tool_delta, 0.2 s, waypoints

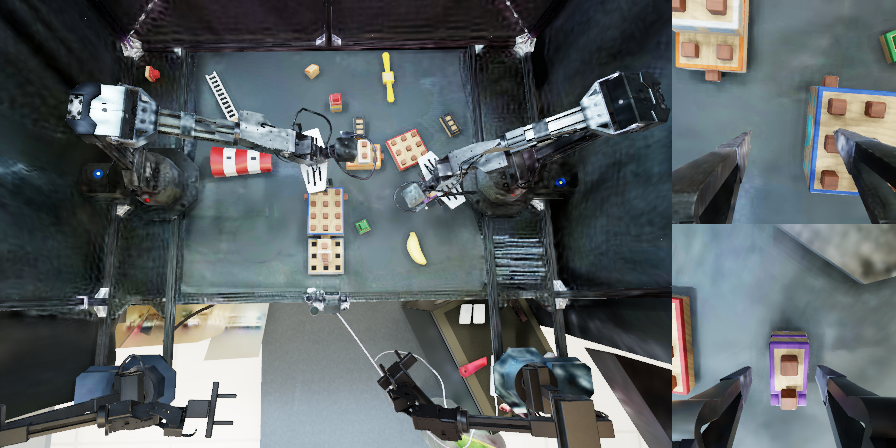R 267 997 283, -3 100 0, 52 2 -85, 53. L -13 923 306, 39 92 1, 12 -4 -99, 55. Camera 1035, 1 98 19, 100 -1 0

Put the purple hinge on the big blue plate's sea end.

R508504517498506500501 L501503498499501501499
